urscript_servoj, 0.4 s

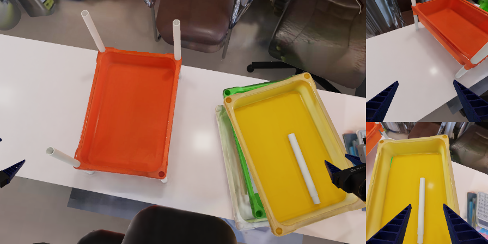R joints 35 -82 -45 -115 -106 55 -112, 361 -407 309, 60 32 -74, 45 -89 -3, 61. L joints 91 92 36 -90 23 -52 42, 235 519 234, 71 -39 -59, -47 -88 1, 103. Camera 142 -21 1123, 29 5 -95, 18 -98 0
servoj([0.6192, -1.4269, -0.7880, -2.0116, -1.8476, 0.9685, -1.9598]) # right
rq_move(105) # right
servoj([1.5936, 1.6020, 0.6219, -1.5715, 0.3950, -0.9128, 0.7257]) # left
rq_move(0) # left

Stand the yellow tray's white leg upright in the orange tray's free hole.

servoj([0.5673, -1.6237, -0.6675, -1.8938, -1.9217, 0.9917, -1.9626]) # right
rq_move(108) # right
